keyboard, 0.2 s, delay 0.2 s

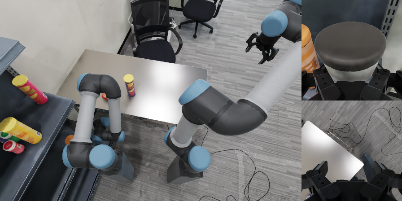R 524 609 600, 0 100 0, 45 0 -89, 85. L -581 1275 459, -87 48 -1, -1 -1 100, 68. Camera 1124, 0 87 49, 100 0 0

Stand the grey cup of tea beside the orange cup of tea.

L> r1 x40
